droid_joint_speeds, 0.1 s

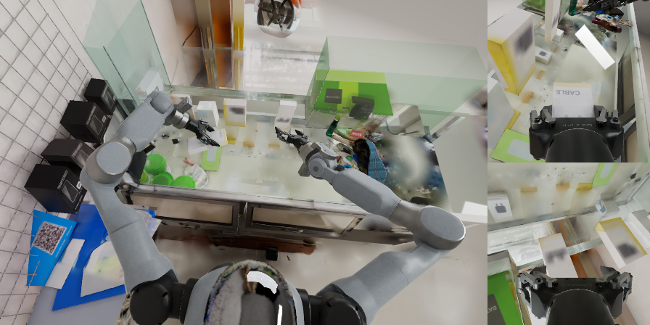R joints -147 -40 98 103 -54 -1 -26, 671 -119 129, 80 39 -47, -21 90 39, 101. L joints 137 55 -64 -54 -90 9 69, 619 175 79, 4 -67 -74, -94 -28 21, 72. Camera 43 18 1038, 44 3 -90, 9 -100 1

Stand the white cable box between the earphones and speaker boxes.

[-0.09, 0.29, 0.06, 0.11, 0.04, 0.04, 0.65, 0.00, 0.08, -0.05, -0.13, -0.03, -0.38, 0.23, 0.11, 0.69]
